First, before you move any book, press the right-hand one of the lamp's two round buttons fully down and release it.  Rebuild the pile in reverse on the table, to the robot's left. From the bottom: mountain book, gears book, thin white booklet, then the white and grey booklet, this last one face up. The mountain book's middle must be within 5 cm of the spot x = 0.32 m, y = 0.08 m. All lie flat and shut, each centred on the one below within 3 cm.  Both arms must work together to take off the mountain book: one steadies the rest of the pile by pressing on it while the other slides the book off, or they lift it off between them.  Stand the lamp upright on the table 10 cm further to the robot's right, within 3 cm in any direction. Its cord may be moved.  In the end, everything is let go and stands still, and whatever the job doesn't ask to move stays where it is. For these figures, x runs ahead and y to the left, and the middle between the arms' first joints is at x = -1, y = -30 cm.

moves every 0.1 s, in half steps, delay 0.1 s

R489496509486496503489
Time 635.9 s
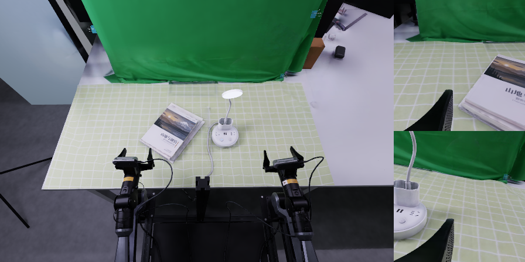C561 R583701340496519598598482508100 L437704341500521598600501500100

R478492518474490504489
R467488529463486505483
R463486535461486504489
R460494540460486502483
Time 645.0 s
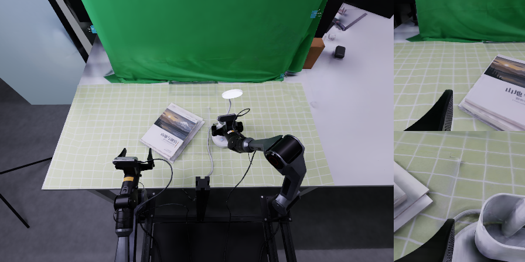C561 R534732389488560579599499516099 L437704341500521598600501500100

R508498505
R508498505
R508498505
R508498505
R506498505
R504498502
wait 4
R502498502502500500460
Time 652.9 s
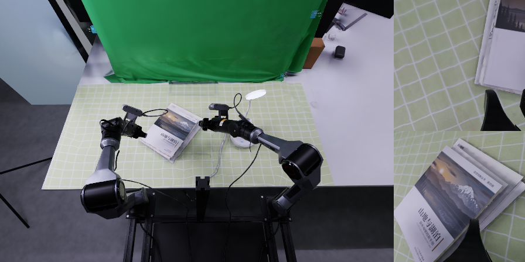C561 R505713378448571547585548521051 L430710369507591540592509462022

R417522488470500497487 L485546537470514499489
R417526488470504495488 L483550535470514497489
R421528489470506493494 L483554533470514497493
R423534489471512489487 L483564531468516495493
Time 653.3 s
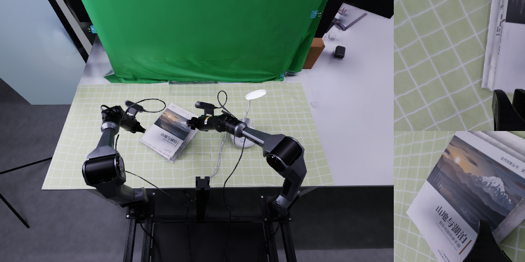C561 R490716377449578536586550511039 L428718375511596524589502455011

R429538489473516487487 L483570529468516495494
R439538490477516486493 L486568523470514495500
R452538494483512488495 L493562511480510496496
R466536497491508491495 L498554504488506497500
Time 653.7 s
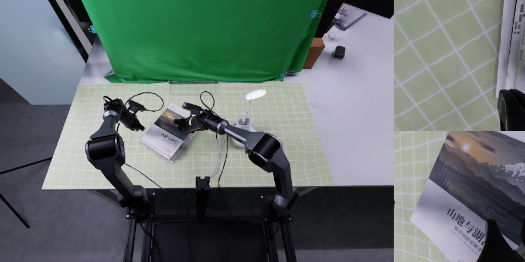C561 R479723377457585530589546498025 L426729379514599509586492449000

R474530498495504493500 L500544500494502499500
R480524498497504494500 L502538500
R484518497 L502534498
R488514495 L502532496
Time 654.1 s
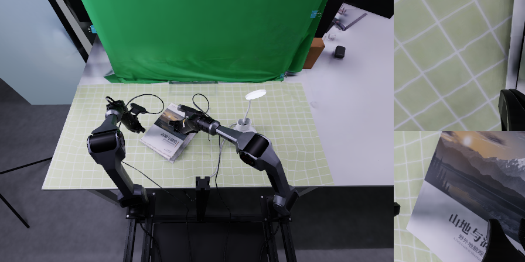C561 R475727377459586529589545494023 L426734379514599507585491448000

R490512495 L502528496
R490510497498500496500 L502526496498502498500
R490510497 L504526496
R490510497 L504526498
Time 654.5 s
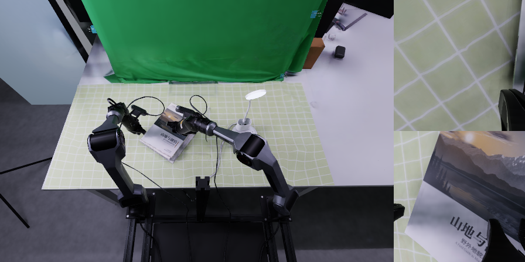C561 R473730377460587529589544492023 L425737379514599506585492447000

R494506495 L504520498
R498502496 L504514498
R501500494 L504508496
R503498494 L506508497
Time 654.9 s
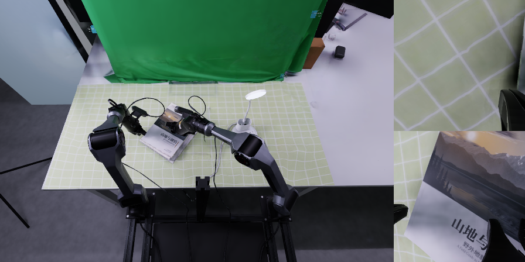C561 R472731377460587529590544492023 L425739379514599506584491447000

R503498494 L504506496
R502498496 L502506498
R502498496 L502504498
R503498494 L502504498
R503498494 L502504498
R503500494 L502504498
R503498494 L504504498
R503498494 L502504498
R503498494
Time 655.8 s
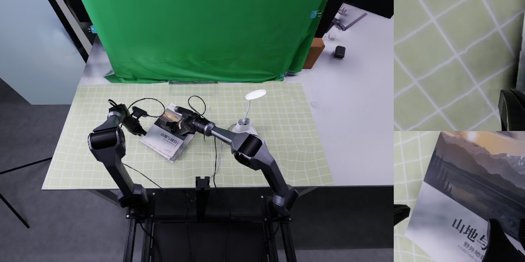C561 R472731377460587529590544492023 L426739379515599506584491447000

R503500494
R503498494
R502498496
hold
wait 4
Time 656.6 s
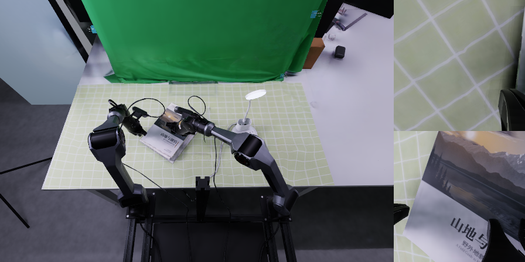C561 R472731377461588528590543492023 L426740379515599506584490447000

hold
hold
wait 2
R498508502 L504514498
R498516502 L506528497
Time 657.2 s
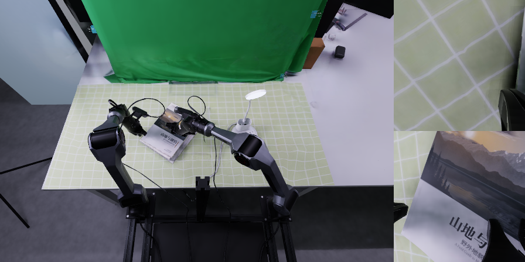C561 R472731377461588528590542493023 L426740379515599506584490447000

R504532496496500496500 L518532482492500497500
R511548493493500491500 L527528468488502495500
R511544493493500493500 L534520461485502493500
R509532493495500493500 L538516453481502492500
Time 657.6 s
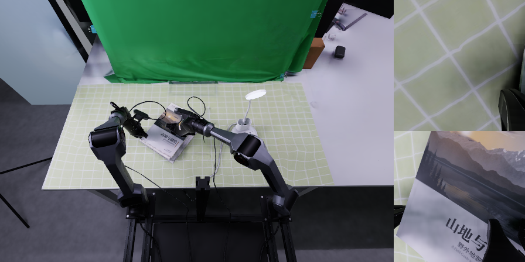C561 R472733377462588527591541492022 L427744377516599504585489448000

R509526493496500496500 L544520434473504489500
R511526493496500496500 L550520416465504489500
R517526488496500496500 L557518403467498489500
R526526482496498496500 L564518391467492489500
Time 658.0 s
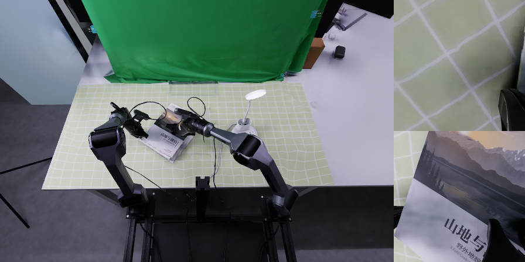C561 R473734376462589527591541492022 L428744376515599505585489449000

R532524477496496496500 L571516382467486491500
R536524477496494496500 L573516380469482491500
R538524475494494495500 L575516382471480491500
R536522475494496497500 L573514388472480493500
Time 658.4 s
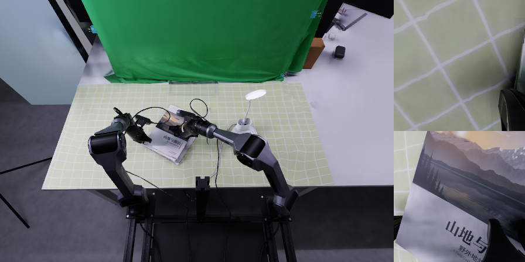C561 R477734374463589527592540496022 L433744367515599504590488459000

R538522477494496497500 L570512394474478494500
R540520480494496497500 L568512396476478494500
R540520480494496497500 L567510402478476496500
R500500500500500500500 L500500500500500500500
